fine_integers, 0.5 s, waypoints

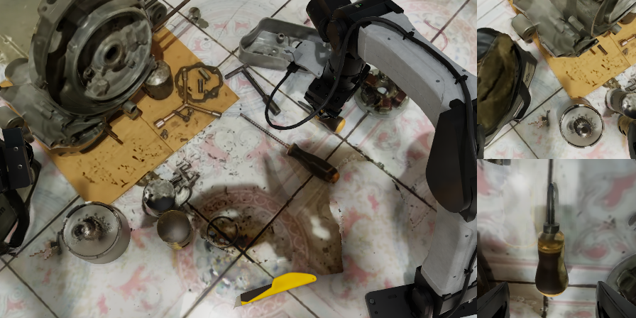R 379 -192 82, 0 0 -100, 68 -74 0, 59. L 273 323 314, 47 0 -88, -1 -100 0, 98. Camera 26 49 862, 33 -6 -94, -18 -98 0
37868,-19204,8224,-29245,-11359,-4,5941,27307,32307,31386,30460,-151,7670,9820

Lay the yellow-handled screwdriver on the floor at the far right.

37497,-19185,1959,-29221,-11325,291,5782,27309,32307,31388,30459,-153,7672,9820
